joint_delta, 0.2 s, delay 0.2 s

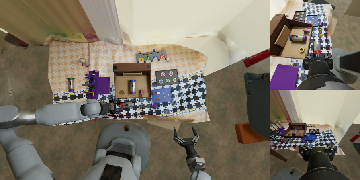R joints -121 73 71 135 20 -32 -38, 297 -345 163, 78 21 -59, 26 -97 -1, 102. L joints 1 -36 77 -113 -59 37 2, 350 56 19, 15 -45 -88, -95 -30 -1, 61. Camera 364 -40 1082, 10 2 -99, 18 -98 0

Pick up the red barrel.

L453477565511461470476459
